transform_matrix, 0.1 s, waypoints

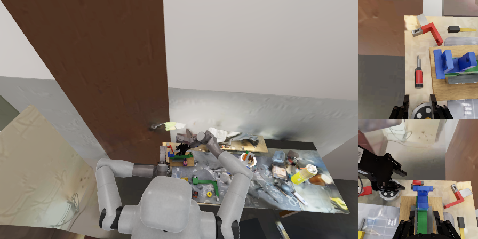R 494 0 126, -7 69 -72, 99 11 0, 32. L 427 93 62, 61 3 -79, 5 -100 0, 34. Camera -102 -39 1193, 65 4 -76, 8 -100 2
right matrix: -0.080 0.994 -0.071 0.494 0.719 0.107 0.686 0.000 0.690 0.004 -0.724 0.126; gripper: 0.032
left matrix: 0.793 0.055 0.607 0.427 0.042 -0.999 0.034 0.093 0.608 -0.002 -0.794 0.062; gripper: 0.034

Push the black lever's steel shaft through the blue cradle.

right matrix: -0.073 0.995 -0.067 0.495 0.719 0.099 0.688 0.000 0.691 0.002 -0.723 0.127
left matrix: 0.796 0.042 0.604 0.440 0.034 -0.999 0.025 0.095 0.604 0.000 -0.797 0.045
